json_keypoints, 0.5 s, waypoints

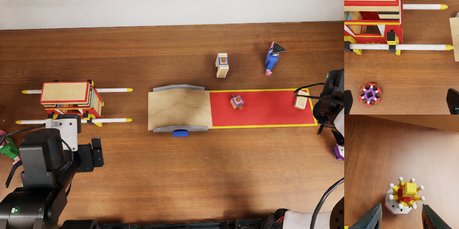R 246 -484 156, -14 -79 -60, -98 0 22, 39. L 233 253 195, 65 2 -76, 2 -100 -1, 89. Camera 66 30 793, 36 -1 -93, -3 -100 0
{"right": {"points": [261.7, -390.0, 228.0, 274.2, -484.5, 149.5, 216.8, -484.5, 162.3]}, "left": {"points": [154.4, 251.0, 286.1, 234.1, 198.5, 195.1, 231.9, 307.7, 195.8]}}

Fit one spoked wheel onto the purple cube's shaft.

{"right": {"points": [243.6, -499.3, 300.4, 263.5, -519.0, 180.1, 205.8, -523.5, 185.4]}, "left": {"points": [155.0, 251.3, 286.4, 234.2, 197.7, 195.3, 232.1, 308.2, 195.5]}}
